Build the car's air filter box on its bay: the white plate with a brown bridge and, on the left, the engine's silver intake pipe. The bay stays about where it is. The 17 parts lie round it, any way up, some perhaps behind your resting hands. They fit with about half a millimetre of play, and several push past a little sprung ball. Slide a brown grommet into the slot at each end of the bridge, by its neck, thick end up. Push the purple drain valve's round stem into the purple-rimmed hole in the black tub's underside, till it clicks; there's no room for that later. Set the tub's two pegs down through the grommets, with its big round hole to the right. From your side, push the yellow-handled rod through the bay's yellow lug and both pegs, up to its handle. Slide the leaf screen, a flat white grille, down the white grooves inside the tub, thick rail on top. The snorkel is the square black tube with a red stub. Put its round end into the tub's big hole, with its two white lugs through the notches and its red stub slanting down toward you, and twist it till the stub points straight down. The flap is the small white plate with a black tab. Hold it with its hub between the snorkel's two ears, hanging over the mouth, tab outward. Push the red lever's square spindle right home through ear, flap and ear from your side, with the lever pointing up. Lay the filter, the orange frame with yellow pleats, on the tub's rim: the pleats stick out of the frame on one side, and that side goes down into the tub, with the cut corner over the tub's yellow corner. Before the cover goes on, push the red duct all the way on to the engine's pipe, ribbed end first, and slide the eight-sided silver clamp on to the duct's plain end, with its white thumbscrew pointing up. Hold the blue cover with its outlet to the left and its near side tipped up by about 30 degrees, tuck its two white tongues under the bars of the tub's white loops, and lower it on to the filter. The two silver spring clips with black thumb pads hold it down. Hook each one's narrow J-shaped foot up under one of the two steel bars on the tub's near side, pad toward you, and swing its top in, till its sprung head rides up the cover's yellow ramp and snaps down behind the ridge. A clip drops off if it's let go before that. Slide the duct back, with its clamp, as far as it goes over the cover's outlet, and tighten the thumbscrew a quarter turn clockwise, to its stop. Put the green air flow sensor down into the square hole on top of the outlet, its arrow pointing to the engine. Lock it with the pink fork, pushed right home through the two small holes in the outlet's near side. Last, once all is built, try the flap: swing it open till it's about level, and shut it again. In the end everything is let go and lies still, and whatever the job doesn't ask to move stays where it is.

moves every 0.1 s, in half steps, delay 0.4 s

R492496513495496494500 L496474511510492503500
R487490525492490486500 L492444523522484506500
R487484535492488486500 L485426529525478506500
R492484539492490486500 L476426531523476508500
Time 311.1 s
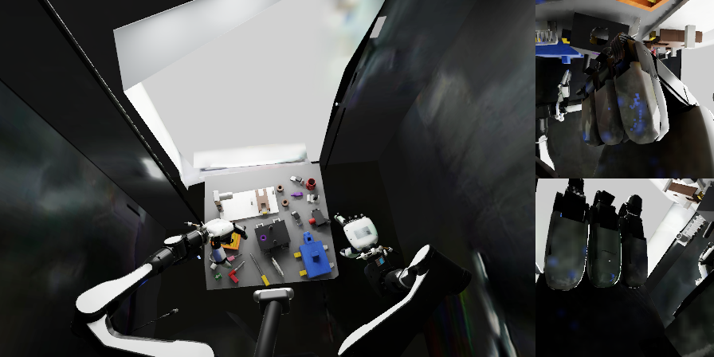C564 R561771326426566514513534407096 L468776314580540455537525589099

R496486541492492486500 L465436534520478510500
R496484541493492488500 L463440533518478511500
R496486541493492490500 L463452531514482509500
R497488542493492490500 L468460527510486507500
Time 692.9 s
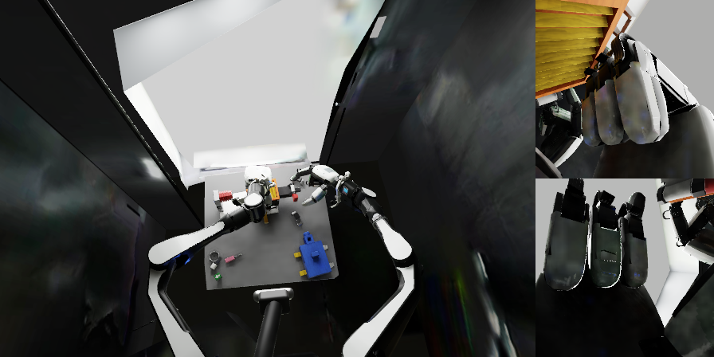C564 R527775370404503471529494404087 L492769368549587509483499599083

L499498498
L496500498502500503490
L496500501
hold
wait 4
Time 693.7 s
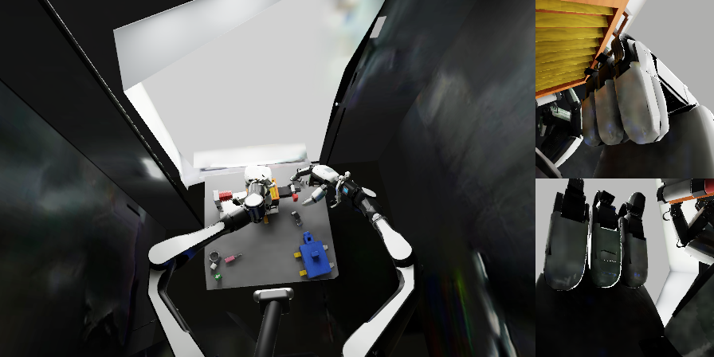C564 R527775370404503471529494404087 L492768368548587510483498599083

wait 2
L497500500
L497502500
L499504498
L500504497
L506508498
L510510500
L506510501
L503506500
hold
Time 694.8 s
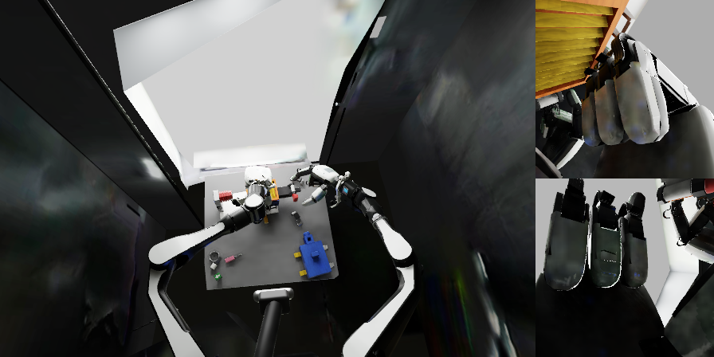C564 R527775370404503471529494404087 L492769368548587510483498599083

hold
hold
hold
hold
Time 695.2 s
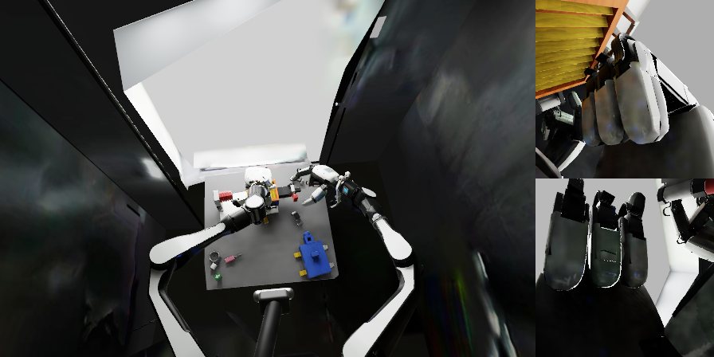C564 R527775370404503471529494404087 L492770368547587510483498599083

hold
hold
hold
L502498499502500499517
L502498499502500499517
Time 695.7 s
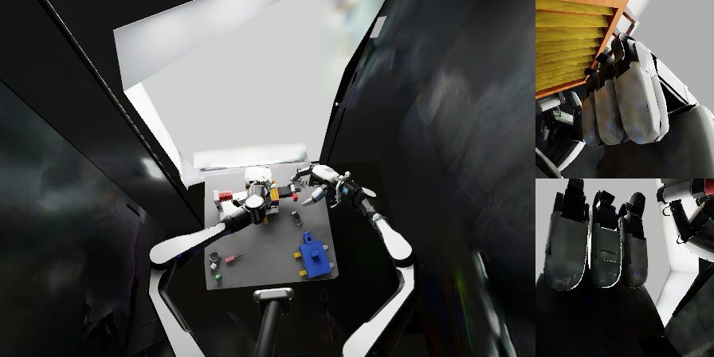C564 R527775370404503471529494404087 L492770368548587510483498599083

L500500500500500500514
L497500500500500500509
L499500498500500500506
L500500497500502500505
hold
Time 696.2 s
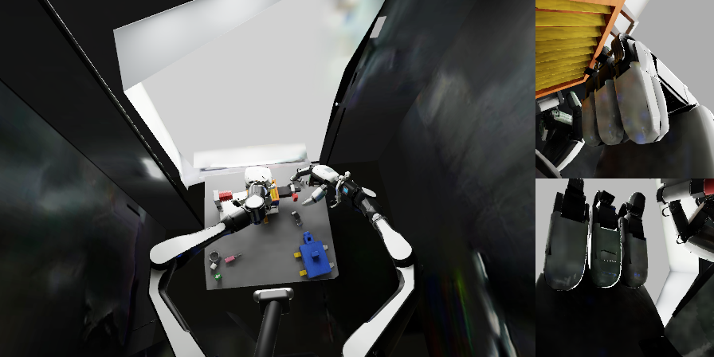C564 R527775370404503471529494404087 L492770368548587511483497598088

hold
L486484498498498501500
L475468497
L474456495
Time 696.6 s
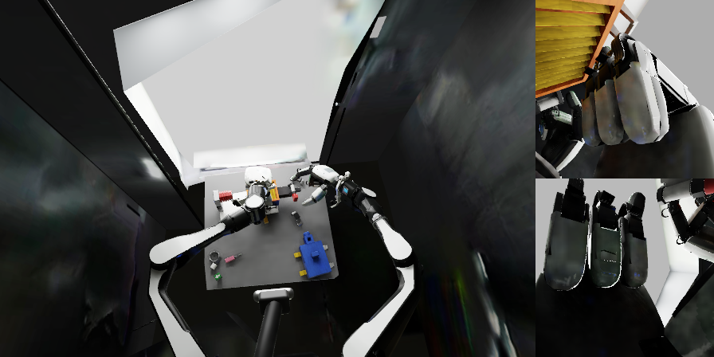C564 R527775370404503471529494404087 L492770368548587511483497599091

L469456496
L478476497
L489494498
L493502498
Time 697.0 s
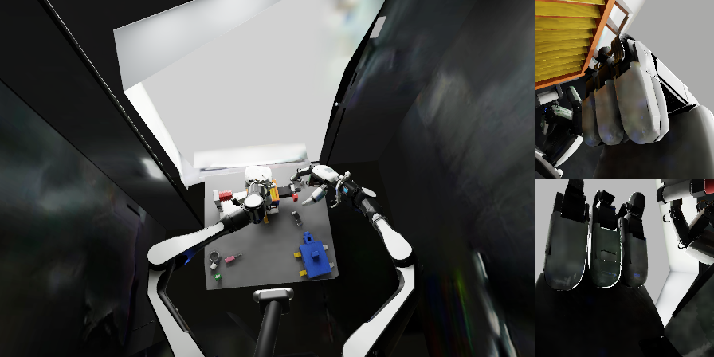C564 R527775370404503471529494404087 L492767368548587510485497599091

L495504496
L498502497
L498502497
L498502497
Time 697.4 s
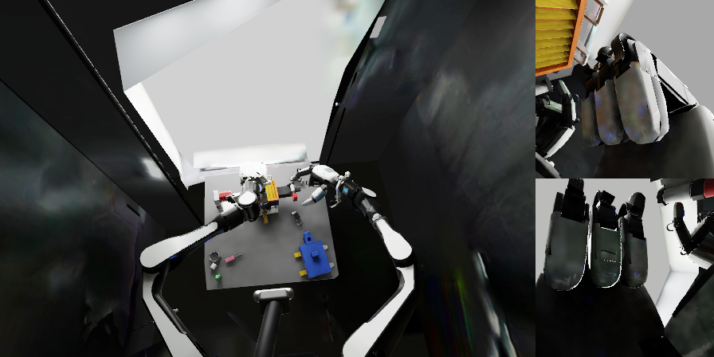C564 R527775370404503471529494404087 L489762368549587511484496599091

L498502497
L498502497
L498502497
L498502497
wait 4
R499470496502498499500 L481476504505500494500
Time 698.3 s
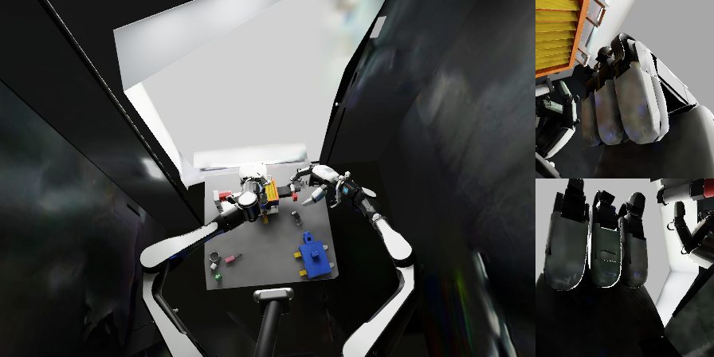C564 R527775370404503471529494404088 L489762368548587511483497599091

R500440493 L463452511513500488500
R496428491511492502500 L438448521515500486500
R497436490517486500500 L424454532516498488500
R494454489514486499500 L432466529512498489500
R489468488514484499500 L432476529510498490500
R480474487517482500500 L431482535510498490500
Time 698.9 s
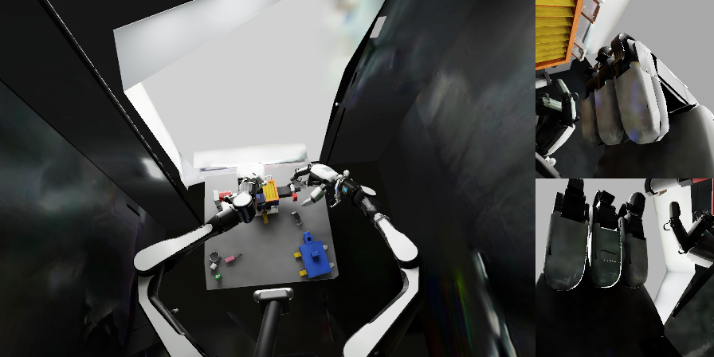C564 R525767368405504468532496405088 L485756368554583514485493599091

R480476487517482500500 L431486537510498490500
R478476487516482501500 L425484540511498492500
R476476485517480500500 L419482542511498492500
R480480487514482499500 L428484537510498493500
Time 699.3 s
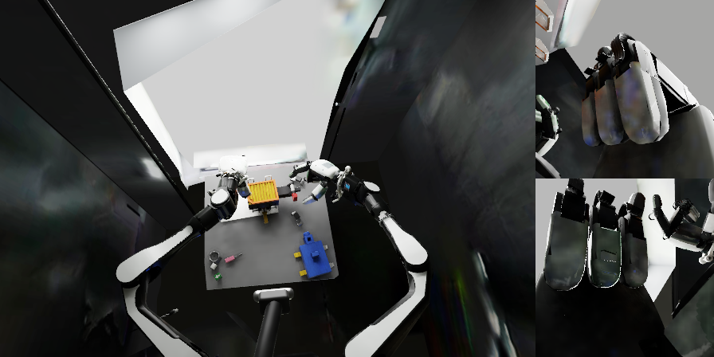C564 R524760366410509458542506410088 L474752374560578520485487598091

R478480487516482501460 L431482537510498490500
R476482485517482500460 L431480537512498489500
R476482485516484501471 L434480532511498492500
R469482479517478500486 L454488519506498498500
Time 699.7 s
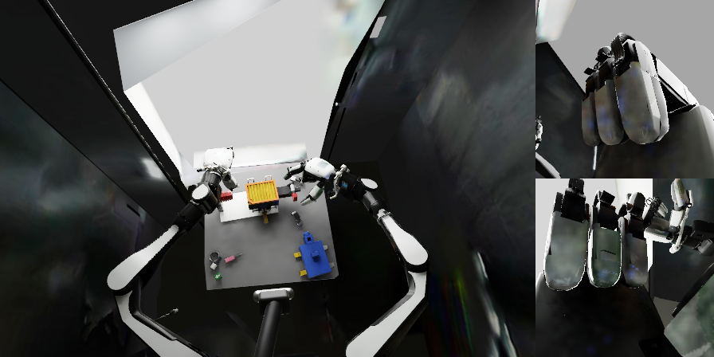C564 R520757364415514450552514416088 L463749380564573524484482597091

R461480472522474499500 L483496508
R451478469524472499500 L498498504
R450480467523472500500 L503498500
R450482467523472500500 L503498500
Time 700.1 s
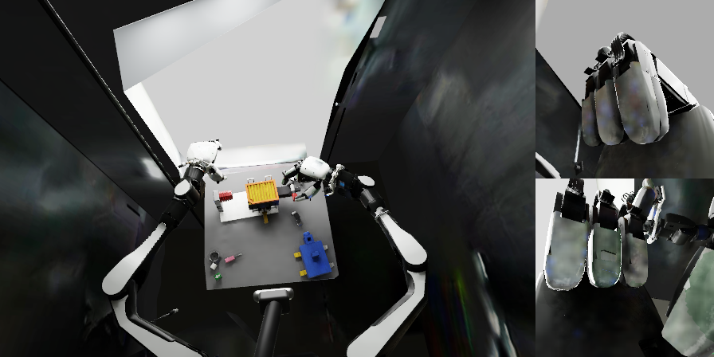C564 R516753361422522441563523426051 L451745386568567529482477595091

R450484467523472500500
R449486466524470499500
R448488464524470499500
R445490464523472500500
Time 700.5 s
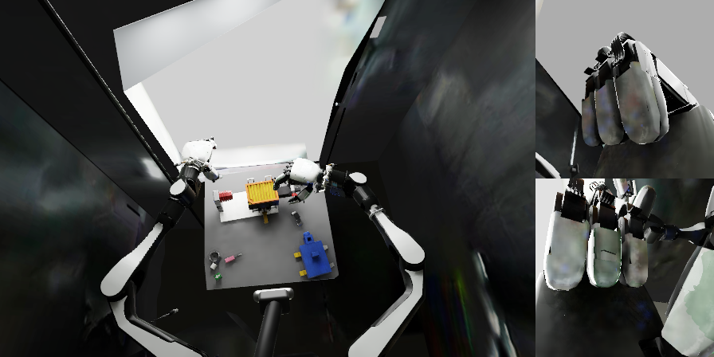C564 R508750355434534433575534443051 L450745387568567530481476595091

R445492464523472500500
R445496464522472499500
R444496462523470498500
R441500462524470499500
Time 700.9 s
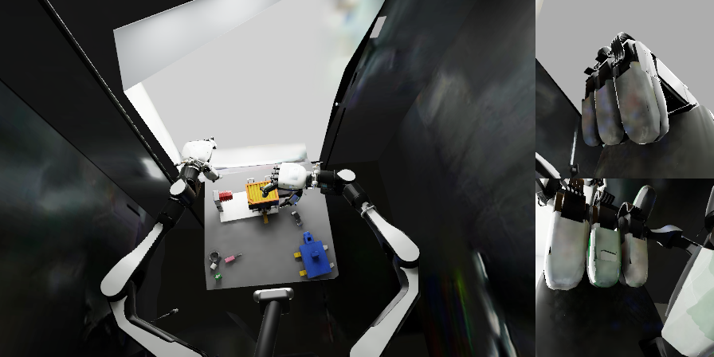C564 R499748349448546428584541465051 L450745387568567530481476595091

R440500460523470500500
R442504463522472499500
R443504465524472499500
R443508465524472499500
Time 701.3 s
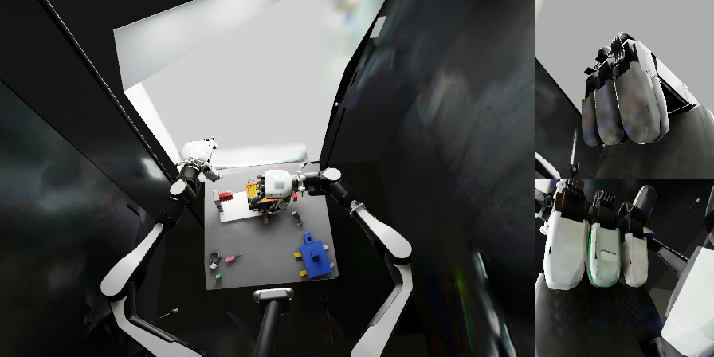C564 R489747343462559429589543488051 L450745387568567530481476595091

R444510462522472499500
R444512462522472499500
R444514462524472499500
R445516464524472499500
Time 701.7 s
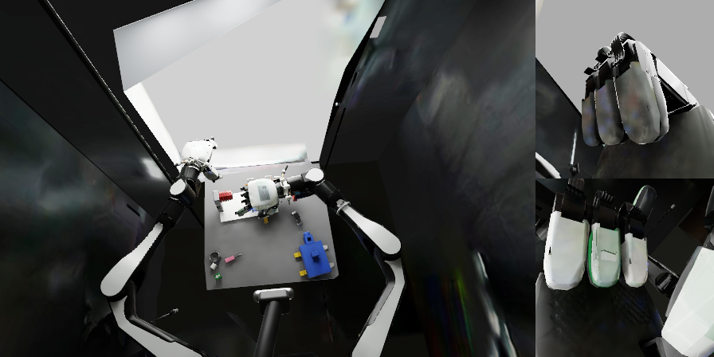C564 R479749337475571434590542512051 L450745387568567530481476595091

R447518463523470498500
R448520464522470499500
R449522466522472499500
R452530466523472498500
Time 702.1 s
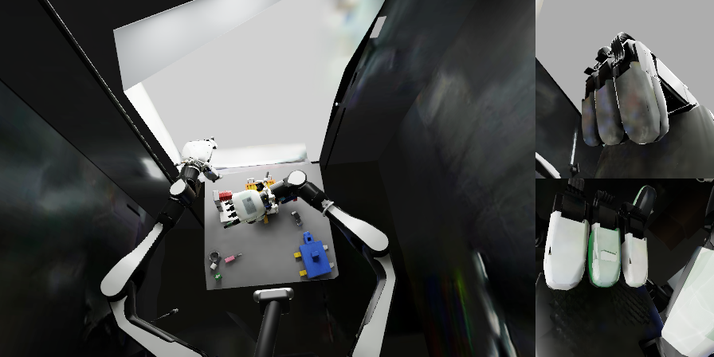C564 R471752331486580442587538532051 L450745387568567530481476595091

R453536465523472498500
R456536465522472496500
R457536467520472497500
R459542469522470499500
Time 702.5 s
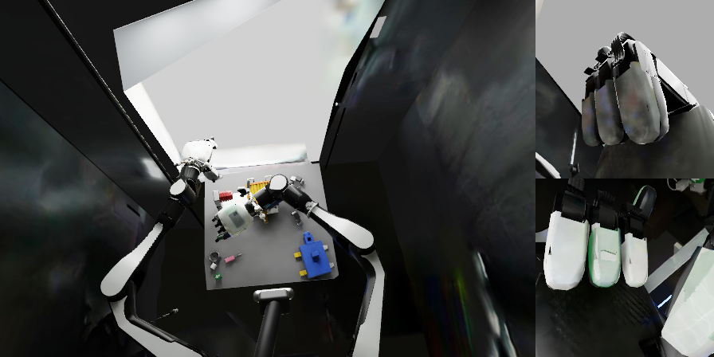C564 R462757325497589455579530553051 L450745387568567530481476595091

R460546467523472498500
R462556466520476497500
R463558468516478498500
R472552473510484497500
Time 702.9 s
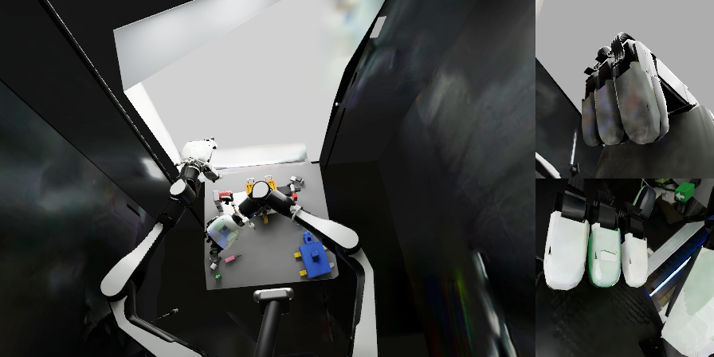C564 R455763320505595470568519571051 L450745387568567530481476595091

R480544480506492498500
R485536486
R490532493
R492528496
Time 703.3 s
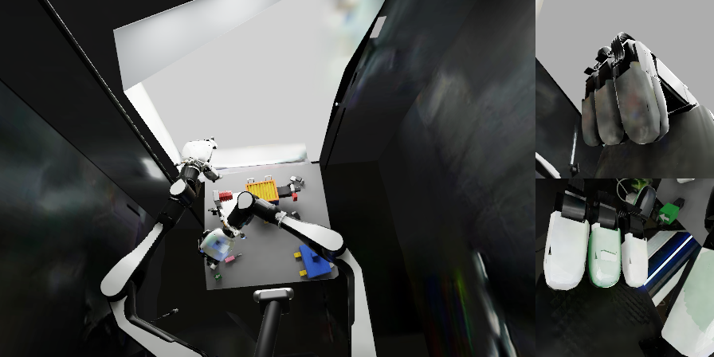C564 R448774315509598485556507582051 L450745387568567530481476595091

R493522498
R495518496
R495516496500498500500
R495516496
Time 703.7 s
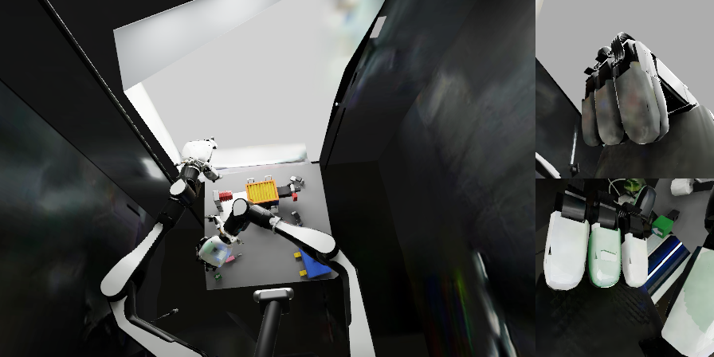C564 R446781313510599487554506584051 L450745387568567530481476595091

R495514496
R496510495
R497502500
hold
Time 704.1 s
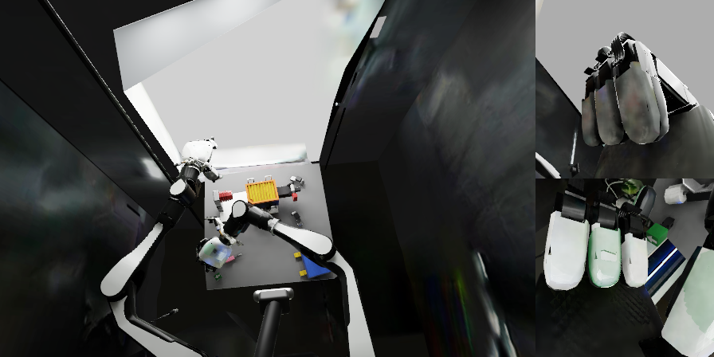C564 R445784313510599487554506584051 L450745387568567530481476595091

hold
hold
hold
hold
